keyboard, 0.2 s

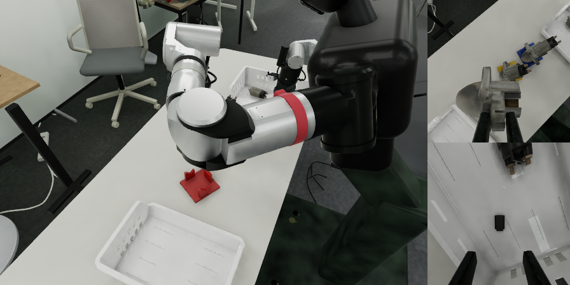R 335 814 1057, -5 100 7, 76 0 65, 55. L -72 507 672, -10 92 38, 93 -6 37, 17. Camera 913, 0 73 68, 100 0 0

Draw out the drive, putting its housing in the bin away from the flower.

R> a17 r3 s9 i4 q7 L> x16
